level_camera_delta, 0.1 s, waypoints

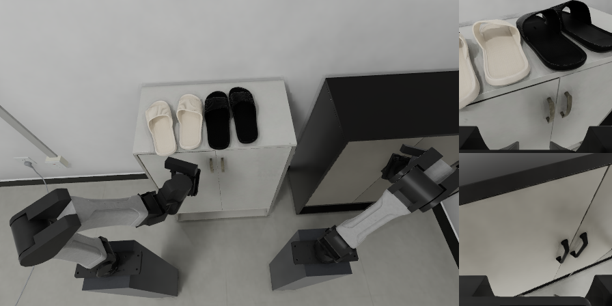R 596 934 444, 20 62 76, 96 3 -28, 38. L -141 845 390, 24 43 87, 96 5 -28, 38. Camera 827, -1 87 50, 100 1 0

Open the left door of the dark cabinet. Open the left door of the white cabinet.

R534567478506500499501 L518553486501498498501
